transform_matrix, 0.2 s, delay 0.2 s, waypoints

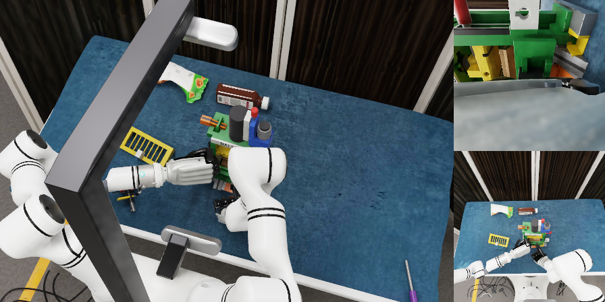R 395 -35 66, 97 23 -4, -4 -1 -100, 33, tips -14 76 140, -26 125 140, -27 81 80, -45 84 77, -63 89 72. L 416 53 139, 87 -3 -49, -3 -100 2, 34, tips 11 77 140, 25 127 140, 30 85 81, 49 88 78, 67 93 74. Camera -295 -242 1502, 47 16 -87, 31 -95 0
right matrix: 0.234 -0.044 0.971 0.395 -0.972 -0.006 0.234 -0.035 -0.004 -0.999 -0.044 0.066; gripper: 0.033; thumb: -0.014 0.076 0.140; index: -0.026 0.125 0.140; middle: -0.027 0.081 0.080; ring: -0.045 0.084 0.077; little: -0.063 0.089 0.072
left matrix: 0.495 -0.029 0.868 0.416 -0.001 -0.999 -0.033 0.053 0.869 0.015 -0.495 0.139; gripper: 0.034; thumb: 0.011 0.077 0.140; index: 0.025 0.127 0.140; middle: 0.030 0.085 0.081; ring: 0.049 0.088 0.078; little: 0.067 0.093 0.074

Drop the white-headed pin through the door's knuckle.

right matrix: 0.235 -0.046 0.971 0.396 -0.972 -0.007 0.235 -0.035 -0.004 -0.999 -0.046 0.065; gripper: 0.038; thumb: -0.014 0.075 0.140
left matrix: 0.497 -0.027 0.867 0.412 -0.001 -1.000 -0.031 0.053 0.868 0.015 -0.497 0.142; gripper: 0.041
